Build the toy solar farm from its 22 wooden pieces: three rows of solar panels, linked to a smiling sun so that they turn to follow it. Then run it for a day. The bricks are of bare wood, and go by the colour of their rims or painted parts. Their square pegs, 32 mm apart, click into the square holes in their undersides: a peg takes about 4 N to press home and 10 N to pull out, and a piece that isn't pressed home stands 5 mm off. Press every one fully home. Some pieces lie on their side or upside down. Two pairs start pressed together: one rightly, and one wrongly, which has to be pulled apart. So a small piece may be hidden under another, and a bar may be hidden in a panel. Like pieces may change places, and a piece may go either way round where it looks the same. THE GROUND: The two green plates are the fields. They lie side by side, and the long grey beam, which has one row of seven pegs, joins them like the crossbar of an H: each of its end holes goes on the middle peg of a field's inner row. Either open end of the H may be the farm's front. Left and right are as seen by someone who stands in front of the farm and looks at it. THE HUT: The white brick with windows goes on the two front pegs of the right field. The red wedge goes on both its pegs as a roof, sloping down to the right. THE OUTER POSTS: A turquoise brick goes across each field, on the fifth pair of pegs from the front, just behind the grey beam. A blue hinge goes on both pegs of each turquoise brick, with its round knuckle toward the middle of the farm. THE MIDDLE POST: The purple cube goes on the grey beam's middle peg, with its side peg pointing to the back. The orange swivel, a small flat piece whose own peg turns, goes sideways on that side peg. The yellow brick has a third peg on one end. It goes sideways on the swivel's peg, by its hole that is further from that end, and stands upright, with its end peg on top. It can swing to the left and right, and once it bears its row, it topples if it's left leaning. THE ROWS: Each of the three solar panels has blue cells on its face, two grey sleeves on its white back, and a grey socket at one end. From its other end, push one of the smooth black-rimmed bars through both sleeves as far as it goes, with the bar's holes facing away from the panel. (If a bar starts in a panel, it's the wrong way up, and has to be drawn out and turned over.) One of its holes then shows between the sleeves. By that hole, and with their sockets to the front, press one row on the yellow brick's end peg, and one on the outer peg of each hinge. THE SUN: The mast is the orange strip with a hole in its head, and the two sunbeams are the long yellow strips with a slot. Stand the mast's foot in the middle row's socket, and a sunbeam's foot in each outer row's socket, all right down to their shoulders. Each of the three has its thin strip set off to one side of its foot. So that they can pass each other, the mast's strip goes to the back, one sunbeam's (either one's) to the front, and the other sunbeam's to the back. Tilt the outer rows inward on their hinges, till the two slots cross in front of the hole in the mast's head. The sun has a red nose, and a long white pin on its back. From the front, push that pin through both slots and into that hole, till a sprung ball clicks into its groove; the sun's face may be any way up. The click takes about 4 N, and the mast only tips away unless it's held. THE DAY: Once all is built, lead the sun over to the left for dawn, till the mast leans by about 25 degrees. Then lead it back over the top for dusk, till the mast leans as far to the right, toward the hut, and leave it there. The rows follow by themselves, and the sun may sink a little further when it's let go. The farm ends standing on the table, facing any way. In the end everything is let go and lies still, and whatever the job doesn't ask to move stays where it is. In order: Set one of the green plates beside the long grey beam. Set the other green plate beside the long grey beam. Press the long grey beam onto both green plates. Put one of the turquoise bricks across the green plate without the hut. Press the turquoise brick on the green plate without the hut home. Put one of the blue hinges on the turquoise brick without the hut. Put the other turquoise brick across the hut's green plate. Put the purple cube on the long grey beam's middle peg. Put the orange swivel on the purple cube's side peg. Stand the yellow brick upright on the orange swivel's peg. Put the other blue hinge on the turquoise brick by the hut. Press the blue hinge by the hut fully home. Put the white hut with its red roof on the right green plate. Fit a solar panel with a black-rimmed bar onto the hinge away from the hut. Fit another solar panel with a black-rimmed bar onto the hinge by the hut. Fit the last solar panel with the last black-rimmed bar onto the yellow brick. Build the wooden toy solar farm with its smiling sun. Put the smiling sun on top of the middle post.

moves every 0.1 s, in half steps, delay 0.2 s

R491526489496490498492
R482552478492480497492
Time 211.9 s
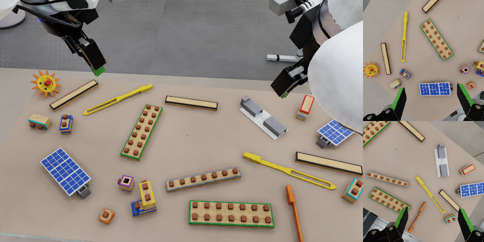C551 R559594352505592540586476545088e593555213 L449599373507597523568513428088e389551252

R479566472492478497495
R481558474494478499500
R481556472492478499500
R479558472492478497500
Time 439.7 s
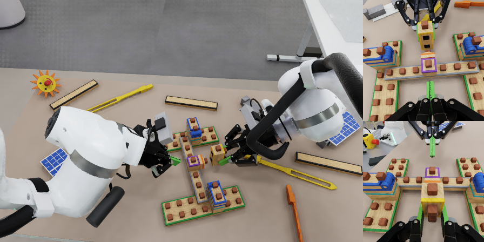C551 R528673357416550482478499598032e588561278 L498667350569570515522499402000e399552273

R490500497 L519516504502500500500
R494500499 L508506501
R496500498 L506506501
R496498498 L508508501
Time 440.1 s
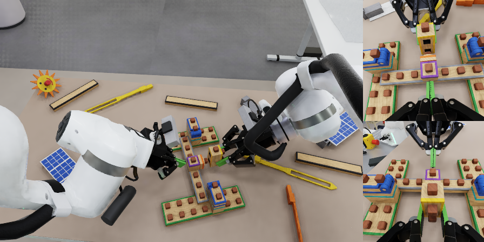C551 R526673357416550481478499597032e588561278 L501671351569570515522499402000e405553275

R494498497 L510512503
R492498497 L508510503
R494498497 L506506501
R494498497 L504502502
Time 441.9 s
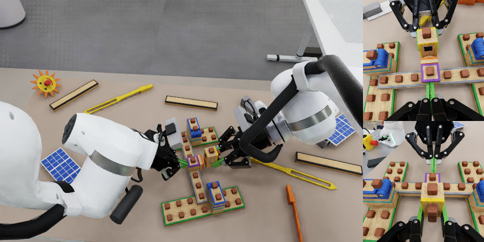C551 R523673356416550482478499598032e587560278 L503673352569570515522500402000e408554276

R492500499
R498500500
R504500502
hold
R504500502
R504500502
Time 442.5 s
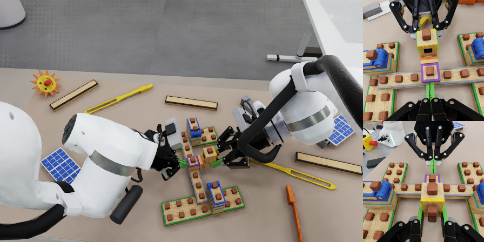C551 R522673356416551482478499598032e587560277 L503673352570570515522500402000e408554276

R504500502
R504500502
hold
hold
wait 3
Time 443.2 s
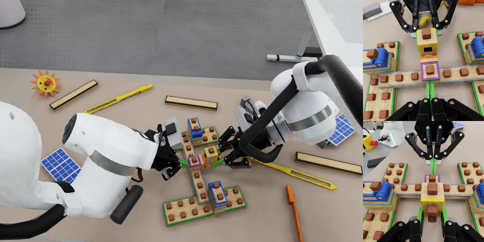C551 R523673356416550482478499598032e587560278 L504673352569570515522500402000e408554276

hold
R500500500500500502517 L494494499
R498500500500500502517 L490488497
R498500500500500500517 L475474492
R498502500500500500510 L465464490
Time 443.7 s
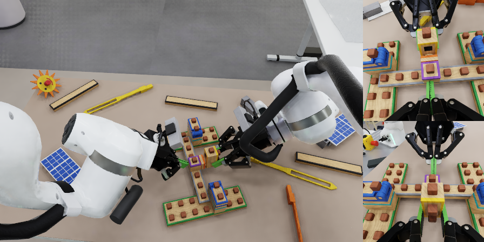C551 R523673356415550482478499598035e587560278 L503673352569570515522500402000e407554275

R504500500 L457458488
R512496501 L457458488
R522488504 L475476491
R531480505 L493492495
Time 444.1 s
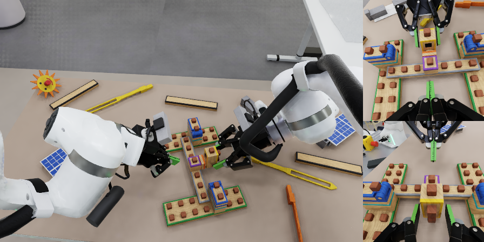C551 R523673356415550482478499598049e587560278 L496665350570570516522500402000e397552272

R541474506 L504504500
R545472505 L504502502
R550480517507492489500
R553488529514486478500
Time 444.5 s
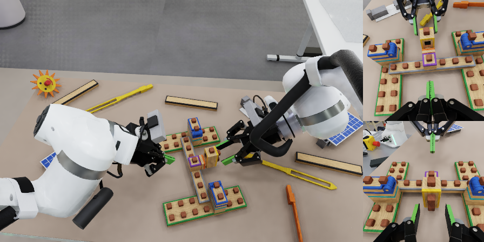C551 R530669358415550482478498598049e589560277 L494664349569570515522500402000e393551271

R552492537515484474500
R554494533516486476500
R558496532516486478500
R556496535516484478500
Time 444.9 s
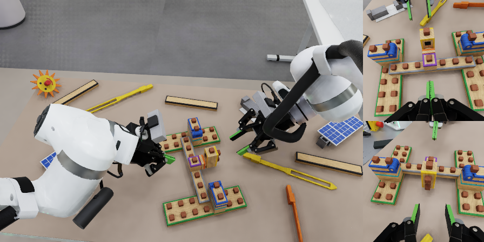C551 R542666364425563480469492595049e591559276 L494664349569570515522500402000e393551271

R556494535516484476500
R556496536516484476500
R556496535516486476500
R556496535516486476500
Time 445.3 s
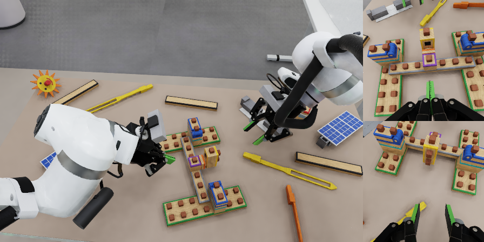C551 R554665372439577481456487589049e591559276 L494664349569570515522500402000e393551271

R556496536518484476500
R554496537516484478500
R556496536516486478500
R556496536516486476500
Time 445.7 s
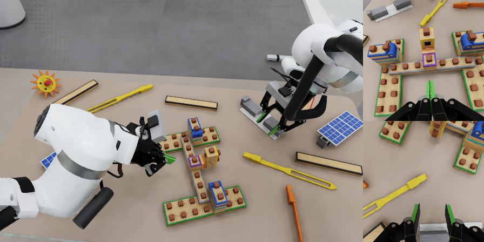C551 R566664379455588486444485582049e591560277 L494663349569570515522500402000e393551271

R556494535518486476500
R554494535518484476500
R556496535516484476500
R556494535516486476500
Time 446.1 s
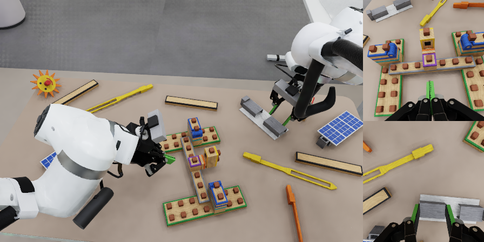C551 R578663387472596494433486573049e591560277 L494664349569570515522500402000e393551271

R554494537516486478500
R556496535518486478500
R556494535518486476500
R554494535516486476500
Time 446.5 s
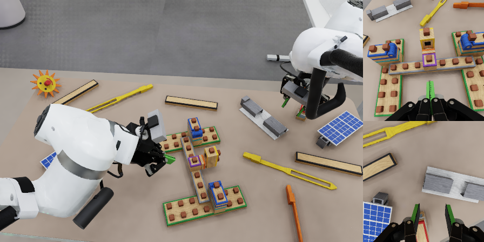C551 R590661395489599504423489563049e591560277 L494664349569570515522500402000e393551271

R530496517509492487500
R528498515509492489500
R530500521511490487500
R534500521511492487500
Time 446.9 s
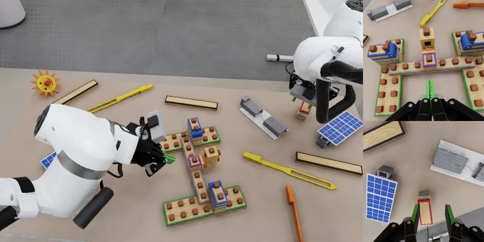C551 R599660401502599513417494556049e592560277 L494664349569570515522500402000e393551271

R519500512505494491500
R513504511503496494500
R513508511504498496500
R513510511504498496500
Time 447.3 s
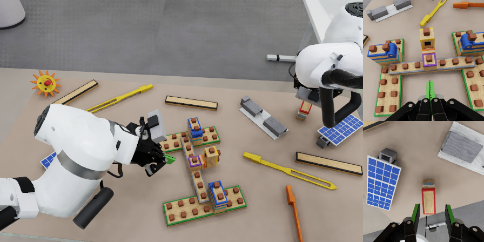C551 R604660404509598519414498551049e592560278 L494664349569570515522500402000e393551271

R513508509
R509506507502498496500
R511508509504498496500
R511508509
